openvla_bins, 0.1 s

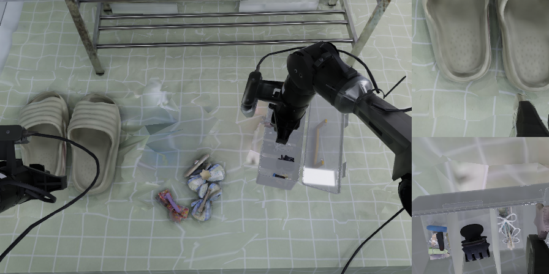R 157 -27 766, -2 38 92, 28 -89 37, 10. L -288 66 632, -1 -6 100, 100 -2 0, 20. Camera 761, 0 -45 -89

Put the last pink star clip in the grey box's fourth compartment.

130 127 129 128 127 127 15 128 128 128 128 128 128 49
